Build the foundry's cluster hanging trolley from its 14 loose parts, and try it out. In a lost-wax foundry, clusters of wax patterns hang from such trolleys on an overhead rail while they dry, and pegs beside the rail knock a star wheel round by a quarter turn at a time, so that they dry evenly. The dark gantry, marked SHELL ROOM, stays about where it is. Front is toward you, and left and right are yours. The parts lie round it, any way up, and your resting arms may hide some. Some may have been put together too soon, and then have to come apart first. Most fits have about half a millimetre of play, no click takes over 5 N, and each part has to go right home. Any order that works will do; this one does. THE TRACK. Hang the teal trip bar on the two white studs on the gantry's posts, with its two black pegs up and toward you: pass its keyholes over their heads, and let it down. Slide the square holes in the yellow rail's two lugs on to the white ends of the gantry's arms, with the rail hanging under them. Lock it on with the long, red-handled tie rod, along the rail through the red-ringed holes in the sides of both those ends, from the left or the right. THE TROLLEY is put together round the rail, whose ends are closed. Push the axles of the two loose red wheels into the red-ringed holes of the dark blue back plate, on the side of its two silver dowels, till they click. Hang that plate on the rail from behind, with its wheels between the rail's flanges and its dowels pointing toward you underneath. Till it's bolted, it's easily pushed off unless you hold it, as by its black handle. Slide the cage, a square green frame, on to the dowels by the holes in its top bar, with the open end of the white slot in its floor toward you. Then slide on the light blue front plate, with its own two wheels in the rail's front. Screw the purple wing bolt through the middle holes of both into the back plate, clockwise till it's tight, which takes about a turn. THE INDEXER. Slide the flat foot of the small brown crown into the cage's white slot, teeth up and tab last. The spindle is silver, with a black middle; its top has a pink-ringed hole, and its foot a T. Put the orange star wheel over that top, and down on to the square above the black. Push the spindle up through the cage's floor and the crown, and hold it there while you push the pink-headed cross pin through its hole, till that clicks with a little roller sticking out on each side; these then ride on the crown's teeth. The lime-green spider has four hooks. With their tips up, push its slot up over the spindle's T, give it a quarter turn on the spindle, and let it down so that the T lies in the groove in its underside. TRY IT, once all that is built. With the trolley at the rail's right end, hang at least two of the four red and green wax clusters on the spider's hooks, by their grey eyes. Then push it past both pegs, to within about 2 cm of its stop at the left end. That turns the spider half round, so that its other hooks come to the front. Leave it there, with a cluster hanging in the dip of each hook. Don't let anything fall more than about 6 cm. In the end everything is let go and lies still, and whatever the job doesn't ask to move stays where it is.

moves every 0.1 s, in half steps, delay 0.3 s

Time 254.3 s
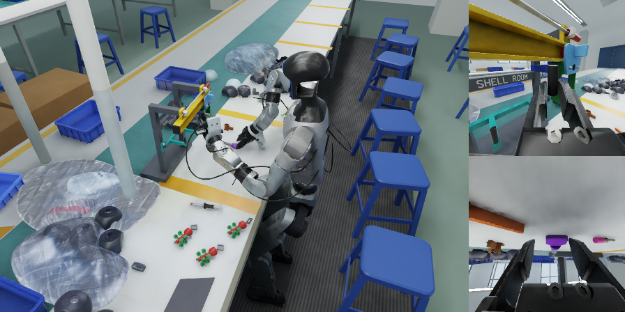C539 R503722544435576510487502401051e545648561 L469664515456468584589500546014e524693447

R503498490
R503498490
R503500492
R503502496
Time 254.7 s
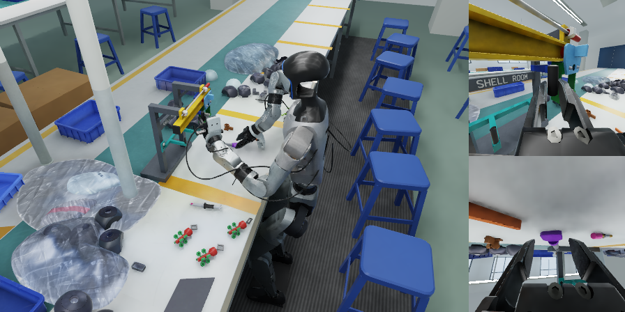C539 R502720543431571509489501401051e547650561 L469664515456468584589500546014e524693447

hold
hold
hold
R500502502499498490500
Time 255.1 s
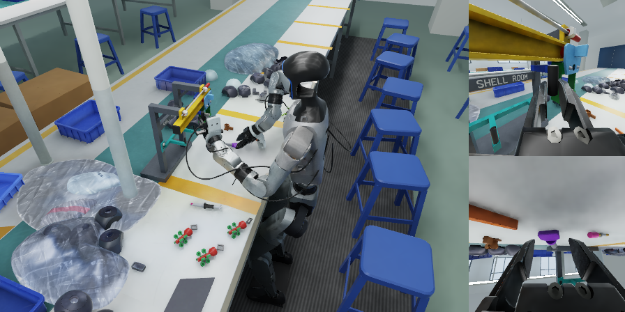C539 R502720542430571508489500401051e547650561 L469664515456468584589500546014e524693447

R497506504499496480500
R499510508498496469500
R503516508497496465500
R505514509498492469500
R507514509497488475500
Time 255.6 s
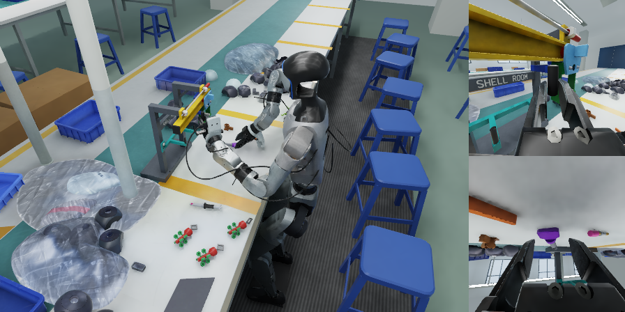C539 R501720542434575506492501400051e546648561 L469664515456468584589500546014e524693447

R506512503498480486500
R506512503499476492500
R504510503503472496500
R500506502502470498500
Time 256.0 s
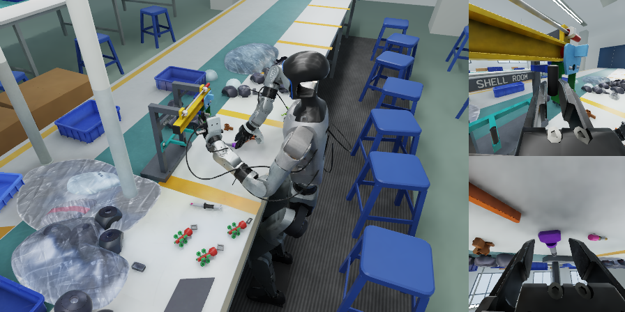C539 R501721542446584500498500400051e544644560 L469664515456468584589500546014e524693447

R499504504502480498500e507502505
R501502504502490498500e507504505
R497500504502498500460
R499500504502498498460
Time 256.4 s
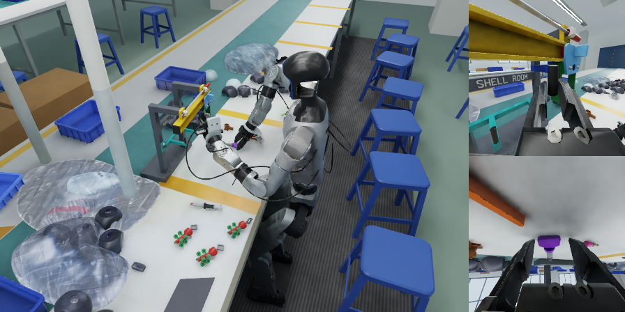C539 R502723542448585492514499401051e544643560 L469664515456468584589500546014e524693447

R498500502500500500462
R497500504500500500468
R497500504502500500468
R500500502500500500468
